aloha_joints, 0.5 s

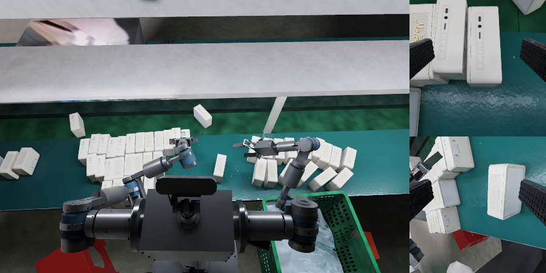R joints 128 -75 -70 -99 60 123 32, 440 -227 240, 28 69 -67, -13 -66 -74, 92. L joints -119 -106 157 -90 16 104 -68, 564 73 150, 61 6 -79, 10 -100 0, 92. Camera -185 -38 1352, 54 -1 -84, 1 -100 2
[-2.077, -1.852, 2.734, -1.571, 0.285, 1.823, -1.187, 0.98, 2.229, -1.316, -1.226, -1.731, 1.043, 2.138, 0.552, 0.98]

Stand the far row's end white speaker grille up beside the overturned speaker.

[-2.162, -1.944, 2.552, -1.426, 0.084, 1.873, -1.097, 0.78, 2.232, -1.321, -1.231, -1.732, 1.043, 2.139, 0.552, 1.00]
